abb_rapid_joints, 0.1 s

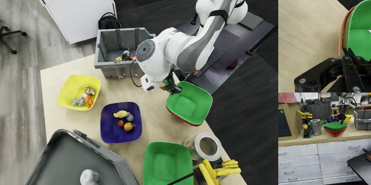R joints 15 14 -9 -115 21 109 -22, 492 125 104, -34 27 -90, -21 91 35, 3. Camera 818 226 703, -30 -32 -90, -73 69 0
MoveAbsJ [14.6,14.3,-9.2,-115.3,21.2,109.0,-22.3], vmax, fine, tool0;
g_MoveTo 3.2;

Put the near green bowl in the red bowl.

MoveAbsJ [14.3,13.5,-8.9,-116.6,22.9,109.9,-22.6], vmax, fine, tool0;
g_MoveTo 0.4;
